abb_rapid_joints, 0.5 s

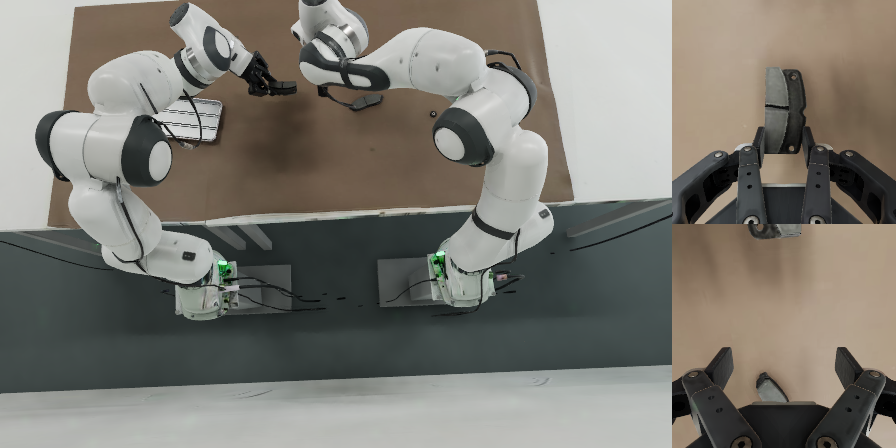R joints 21 25 18 -96 -10 120 -41, 526 -8 90, 0 -2 -100, 100 -9 0, 87. L joints -15 10 -5 -123 -40 133 103, 531 156 79, -3 -50 -87, -100 4 2, 40. Camera -177 -17 1162, 24 0 -97, -5 -100 -1
T_ROB_R: MoveAbsJ [21.2,25.1,18.0,-96.5,-10.5,119.8,-41.3], vmax, fine, tool0;
T_ROB_R: g_MoveTo 87.2;
T_ROB_L: MoveAbsJ [-15.3,9.6,-5.1,-123.3,-40.4,132.6,103.3], vmax, fine, tool0;
T_ROB_L: g_MoveTo 39.6;

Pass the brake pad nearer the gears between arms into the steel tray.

T_ROB_R: MoveAbsJ [16.0,18.6,18.8,-107.9,-7.5,125.9,-52.6], vmax, fine, tool0;
T_ROB_R: g_MoveTo 87.4;
T_ROB_L: MoveAbsJ [-11.5,-0.4,-1.8,-135.3,-43.8,135.4,105.0], vmax, fine, tool0;
T_ROB_L: g_MoveTo 0.5;
